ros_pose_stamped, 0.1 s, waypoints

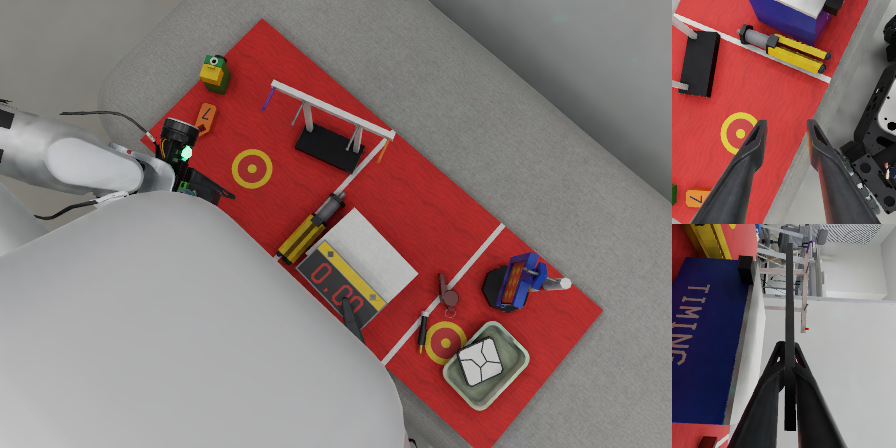R 170 -26 103, 53 85 0, -4 3 100, 5. L 156 177 139, 36 -52 -77, -89 -44 -12, 28. Camera 168 -14 795, 11 11 -99, 69 -72 0
right_pose: {position: {x: 0.1703, y: -0.0258, z: 0.1034}, orientation: {x: 0.177, y: 0.686, z: 0.674, w: 0.211}}
right_gripper: {position: 0.0049}
left_pose: {position: {x: 0.1563, y: 0.1767, z: 0.1394}, orientation: {x: 0.789, y: -0.514, z: 0.312, w: 0.128}}
left_gripper: {position: 0.0285}

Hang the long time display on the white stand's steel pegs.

right_pose: {position: {x: 0.1724, y: -0.0257, z: 0.1252}, orientation: {x: 0.047, y: 0.702, z: 0.678, w: 0.214}}
right_gripper: {position: 0.0000}
left_pose: {position: {x: 0.1655, y: 0.1330, z: 0.1703}, orientation: {x: 0.778, y: -0.518, z: 0.247, w: 0.257}}
left_gripper: {position: 0.0220}
